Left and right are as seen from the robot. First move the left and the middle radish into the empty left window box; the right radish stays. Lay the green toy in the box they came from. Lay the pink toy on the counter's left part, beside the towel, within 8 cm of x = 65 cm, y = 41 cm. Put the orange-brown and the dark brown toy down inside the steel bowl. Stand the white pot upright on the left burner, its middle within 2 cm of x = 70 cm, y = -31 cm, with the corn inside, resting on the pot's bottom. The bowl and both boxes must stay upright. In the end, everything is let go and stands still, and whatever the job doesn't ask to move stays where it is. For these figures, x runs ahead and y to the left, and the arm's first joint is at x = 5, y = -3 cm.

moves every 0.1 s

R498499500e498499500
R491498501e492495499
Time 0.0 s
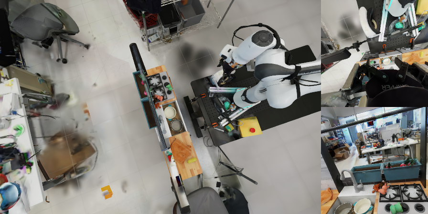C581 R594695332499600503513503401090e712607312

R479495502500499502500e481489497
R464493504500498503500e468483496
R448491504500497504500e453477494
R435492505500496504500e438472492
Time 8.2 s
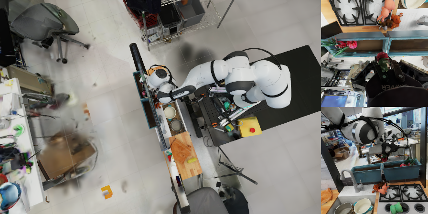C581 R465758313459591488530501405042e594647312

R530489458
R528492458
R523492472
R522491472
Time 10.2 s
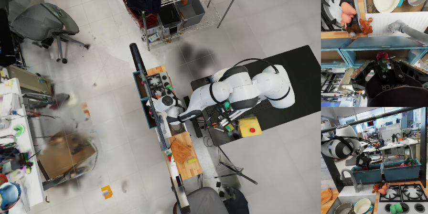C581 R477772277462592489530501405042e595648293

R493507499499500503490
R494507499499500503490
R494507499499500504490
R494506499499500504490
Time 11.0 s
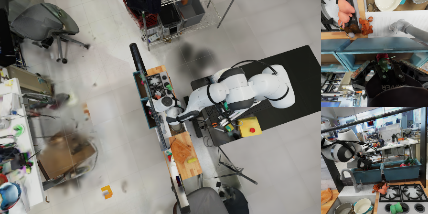C581 R476776277462592490530502405042e594652293

R497496498
R497496498
R498497499
hold
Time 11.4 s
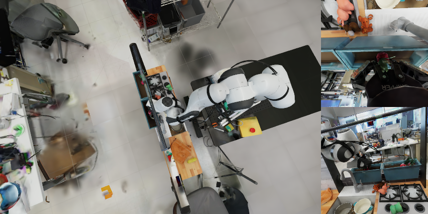C581 R475776276460591489530502405042e594652293

hold
R502500501
R502500501
R502500501
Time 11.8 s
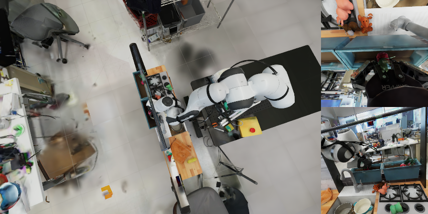C581 R475775276459591489529501404042e593652293

R503500501
R503500500
R502500500
hold
hold
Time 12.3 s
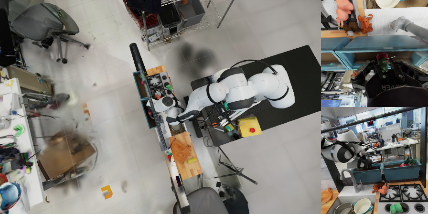C581 R475776276459591489530501404042e593652293

hold
hold
hold
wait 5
R501499500500500500517
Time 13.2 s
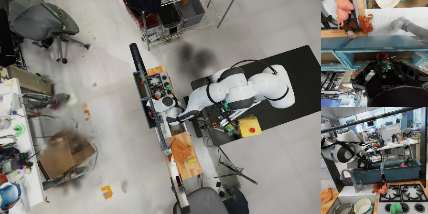C581 R475776276459591489530502405042e593652293

R501499500500500500517
R501499500500500500517
R501499500500500500511
hold
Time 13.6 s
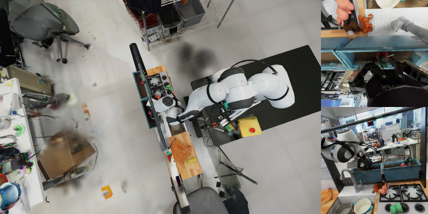C581 R475776276459591489530502405059e593652293

hold
hold
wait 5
R503483501
R507467502
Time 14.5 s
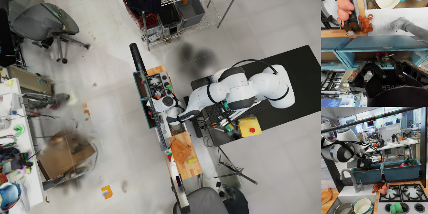C581 R476775277459591489530502405059e594652293

R510449508
R514438514
R512449528
R511466540500500496500
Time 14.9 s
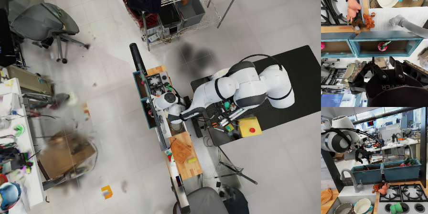C581 R476758280457589489530503405059e598640296

R507483547500500496500
R502496549499500496500
R498503546499500497500
R495505544
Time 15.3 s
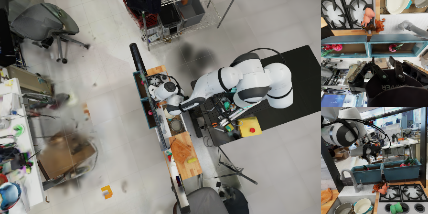C581 R477755295458590490529503404059e600636303

R494504529
R491503528498500499522
R487503530497500499522
R484504537497500499519
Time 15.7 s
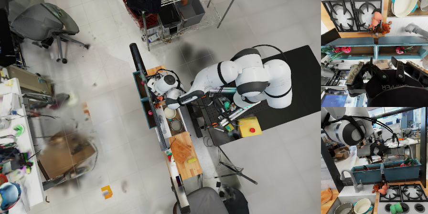C581 R477755307459591490529503404075e600636309

R484504530498500499509
R483506534
R481508535
R480509539
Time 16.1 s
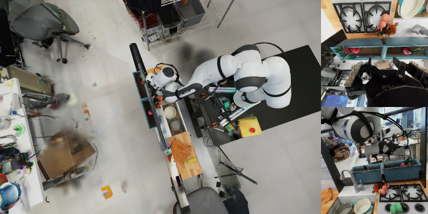C581 R475755318459591490529503404080e599637314

R481509531
R481509533
R480509535497501500500
R479509538
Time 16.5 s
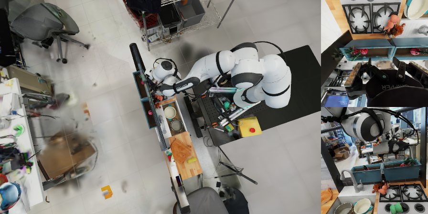C581 R473755327459591490529503404080e599640318

R481509532
R482509530
R483509525
R483508521
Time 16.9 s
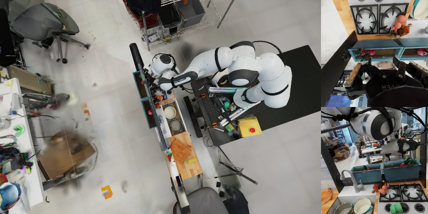C581 R471756338459591490528502404080e598644323

R484508519
R485508516
R486508514
R487508512
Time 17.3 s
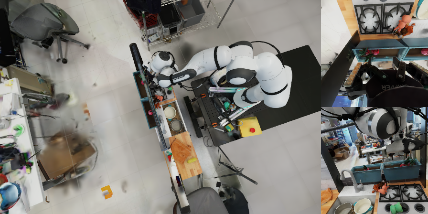C581 R469756343459591490528502404080e597646325

R488508511
R489507511
R489507512
R490507509
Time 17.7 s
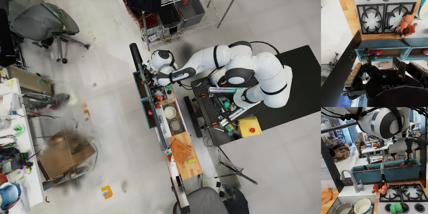C581 R468756346459591490528502404080e597647326

R491507506
R491507504
R492507502
R492507502
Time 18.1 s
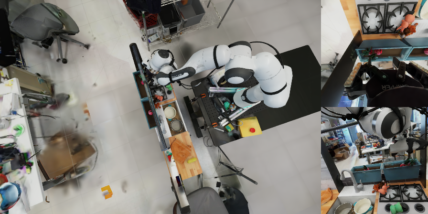C581 R468756346459591489528502404080e597648327

R492507502
R492505503
R492501504
R493498503
